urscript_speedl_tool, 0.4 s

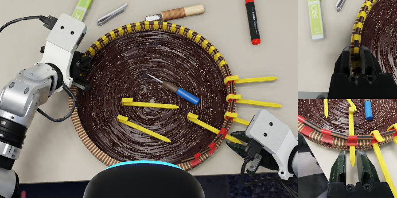R 150 817 234, -71 56 43, 52 0 86, 15. L -133 818 403, 36 67 65, 88 -1 -48, 14. Camera 864, -1 93 36, 100 1 0

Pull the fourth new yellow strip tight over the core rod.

speedl(in_tool([-0.001, 0.003, -0.004, -0.01, 0.01, 0.00]), a=5) # right
rq_move(255) # right
speedl(in_tool([0.000, 0.000, 0.000, 0.00, 0.00, 0.00]), a=5) # left
rq_move(255) # left
